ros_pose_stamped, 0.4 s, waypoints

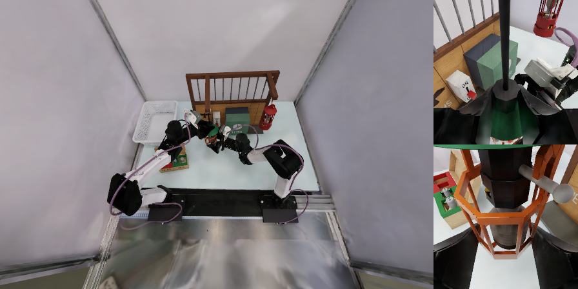R 313 61 158, 38 92 -1, 92 -38 -1, 64. L 318 59 301, 58 -81 0, -81 -58 1, 30. Camera -180 7 961, 50 2 -86, 1 -100 -2
right_pose: {position: {x: 0.3133, y: 0.0613, z: 0.1577}, orientation: {x: -0.593, y: -0.390, z: -0.583, w: 0.396}}
right_gripper: {position: 0.0638}
left_pose: {position: {x: 0.3182, y: 0.0589, z: 0.3011}, orientation: {x: 0.629, y: -0.320, z: 0.628, w: 0.328}}
left_gripper: {position: 0.0300}

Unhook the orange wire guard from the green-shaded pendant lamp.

right_pose: {position: {x: 0.3133, y: 0.0633, z: 0.1597}, orientation: {x: -0.591, y: -0.390, z: -0.586, w: 0.394}}
right_gripper: {position: 0.0233}
left_pose: {position: {x: 0.3183, y: 0.0588, z: 0.3011}, orientation: {x: 0.627, y: -0.321, z: 0.630, w: 0.327}}
left_gripper: {position: 0.0000}
